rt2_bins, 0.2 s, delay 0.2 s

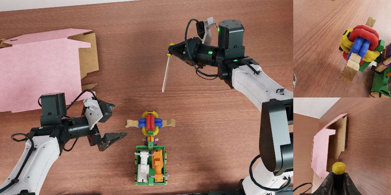R 444 -78 167, 44 81 -39, 8 -47 -88, 10. L 246 105 131, 22 -87 -44, -92 -33 19, 95. Camera 38 20 909, 33 -1 -94, -7 -100 -1

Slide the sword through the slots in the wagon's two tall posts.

0 112 139 124 139 135 137 255 125 130 127 123 119 128 0
